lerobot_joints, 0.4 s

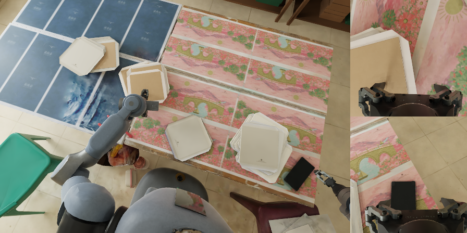R joints -131 19 83 104 108 -40 31, 343 -607 126, 38 -19 -91, -45 -89 0, 102. L joints 54 -53 -14 -105 58 36 76, 467 313 29, 38 10 -92, -89 -23 -40, 101. Camera 163 57 994, 27 8 -96, 31 -95 1
{"right_j1.pos": -131.4, "right_j2.pos": 19.2, "right_j3.pos": 83.2, "right_j4.pos": 103.8, "right_j5.pos": 108.2, "right_j6.pos": -40.3, "right_j7.pos": 31.1, "right_grip.pos": 99, "left_j1.pos": 53.8, "left_j2.pos": -53.1, "left_j3.pos": -14.2, "left_j4.pos": -105.4, "left_j5.pos": 58.3, "left_j6.pos": 36.4, "left_j7.pos": 76.0, "left_grip.pos": 98}

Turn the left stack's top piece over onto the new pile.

{"right_j1.pos": -131.4, "right_j2.pos": 19.2, "right_j3.pos": 83.2, "right_j4.pos": 103.8, "right_j5.pos": 108.2, "right_j6.pos": -40.3, "right_j7.pos": 31.1, "right_grip.pos": 100, "left_j1.pos": 58.9, "left_j2.pos": -55.8, "left_j3.pos": -18.0, "left_j4.pos": -110.0, "left_j5.pos": 63.0, "left_j6.pos": 35.8, "left_j7.pos": 75.6, "left_grip.pos": 97}
